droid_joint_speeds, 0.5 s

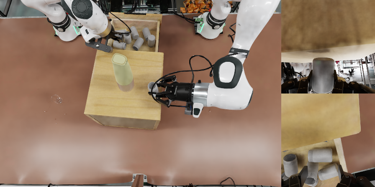R joints 15 -3 29 -117 22 103 57, 285 -119 312, -35 11 -93, -32 -95 1, 65. L joints -6 31 -18 -83 -61 106 -69, 595 74 376, -25 -88 -40, 95 -30 7, 41. Camera 854 37 1046, -34 -2 -94, 0 100 -2

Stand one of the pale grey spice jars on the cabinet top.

[0.07, 0.07, 0.07, 0.01, 0.02, 0.11, 0.12, 0.27, 0.04, 0.17, -0.01, 0.14, -0.21, 0.06, -0.04, 0.99]
